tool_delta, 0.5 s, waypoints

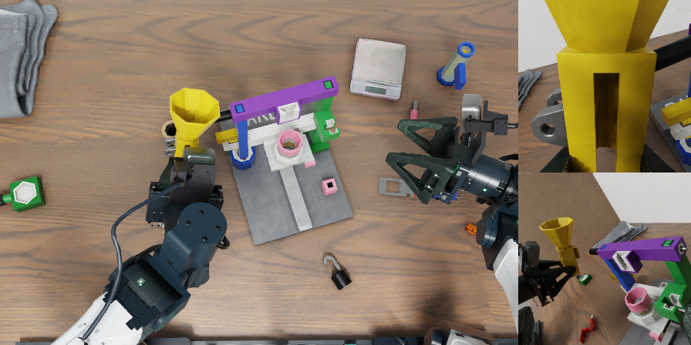R 198 652 269, -90 2 43, 38 53 76, 91. L -116 711 262, -12 31 94, 96 28 3, 30. Camera 925, 0 95 33, 100 0 0

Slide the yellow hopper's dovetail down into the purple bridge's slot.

R500500500500500500501 L582655518523532464470
